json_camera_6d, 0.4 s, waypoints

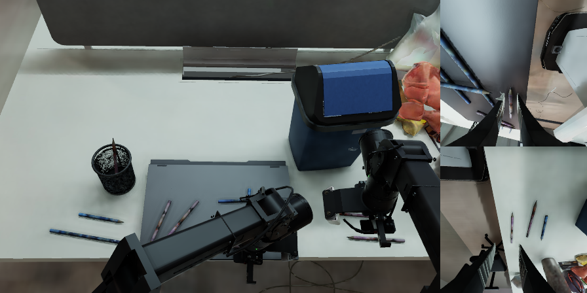R 316 156 806, 14 58 80, 6 -82 57, 38. L 46 219 842, -19 40 89, -5 91 -42, 22. Camera 856, 3 -57 -82
{"right": {"position": [0.316, 0.156, 0.806], "rotation": [-0.989, 0.031, 0.148, 0.061, -0.816, 0.575], "gripper": 0.038}, "left": {"position": [0.046, 0.219, 0.842], "rotation": [0.980, 0.129, 0.151, -0.055, 0.905, -0.421], "gripper": 0.022}}

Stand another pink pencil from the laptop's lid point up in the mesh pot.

{"right": {"position": [0.316, 0.156, 0.806], "rotation": [-0.988, 0.030, 0.148, 0.061, -0.817, 0.573], "gripper": 0.038}, "left": {"position": [0.044, 0.220, 0.845], "rotation": [0.980, 0.129, 0.153, -0.053, 0.905, -0.422], "gripper": 0.000}}
